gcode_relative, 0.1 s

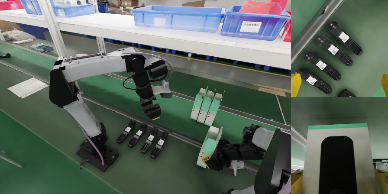R 188 -176 77, 3 70 -71, -100 3 0, 66. L 175 86 222, 11 -28 -95, -75 -66 11, 93. Camera -233 -110 636, 69 39 -61, 49 -87 0

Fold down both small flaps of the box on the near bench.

T1 G91 G1 X1.0 Y-0.2 Z-4.9 A0.0 B0.0 C0.0 S63.8
T2 G91 G1 X0.8 Y-15.0 Z1.7 A-1.1 B-0.9 C-2.6 S94.0
